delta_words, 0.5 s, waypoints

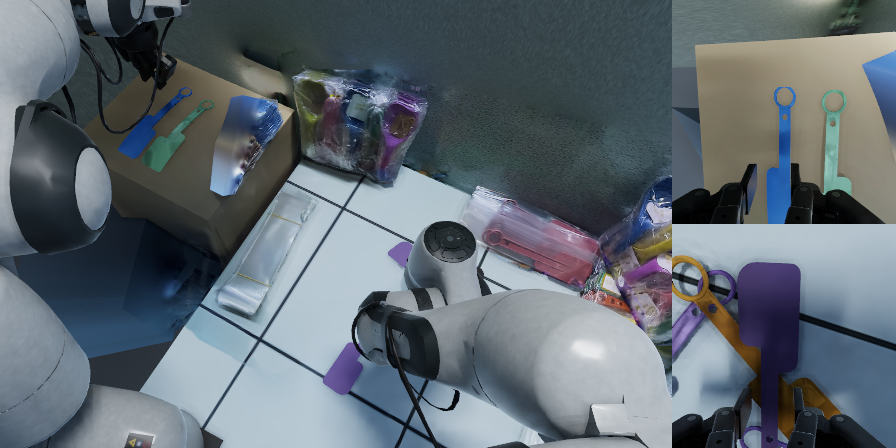R 149 925 283, 0 100 0, -20 0 -98, 39. L -358 704 699, -10 99 10, 85 14 -50, 32. Camera 954, 0 88 47, 100 0 0

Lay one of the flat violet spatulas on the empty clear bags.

R down 20 away 6 tipaway 0 close 1 L right 0
